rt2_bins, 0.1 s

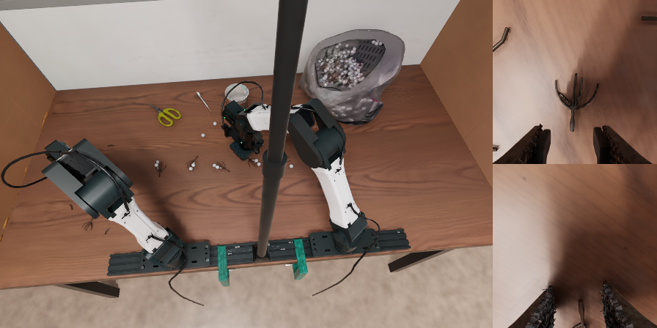R 348 18 14, 11 8 -99, 60 -80 0, 27. L 233 532 46, 12 31 -94, 92 -38 -1, 27. Camera -199 43 879, 51 -3 -86, -8 -100 -2

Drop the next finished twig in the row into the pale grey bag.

0 128 128 128 128 128 128 195 128 128 128 128 128 128 177
